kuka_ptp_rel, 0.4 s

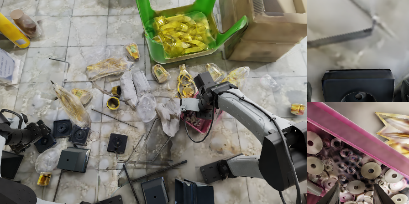R joints 3 93 53 -50 0 -66, 258 -256 31, 0 0 -100, 93 -36 0, 37. L joints 28 117 83 -50 1 6, 360 456 28, 10 4 -99, 37 -93 0, 96. Camera 148 1 765, 28 -9 -96, -30 -95 0

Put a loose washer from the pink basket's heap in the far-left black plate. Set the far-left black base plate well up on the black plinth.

R: GRIP(36.4)
L: PTP_REL {A1 -0.03, A2 -0.10, A3 -0.21, A4 0.30, A5 -0.19, A6 -0.01}
L: GRIP(95.8)
